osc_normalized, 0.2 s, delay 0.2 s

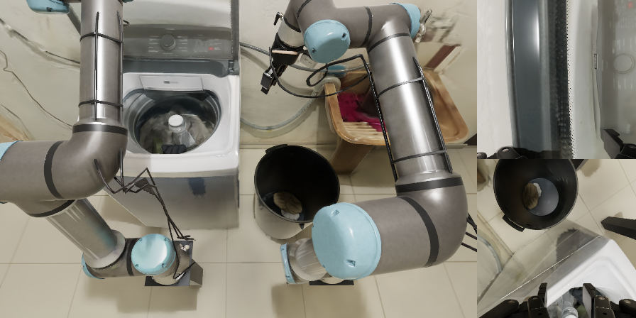R 449 -52 1128, 5 21 -98, -82 56 8, 44. L 727 450 1335, 81 -2 -58, -58 1 -81, 87. Camera -125 49 1681, 49 -1 -87, 0 -100 1

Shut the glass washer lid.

[0.000, 0.000, 0.000, 0.000, 0.000, 0.000, -0.01, -0.075, -0.002, -0.004, 0.000, 0.000, 0.000, -1.00]
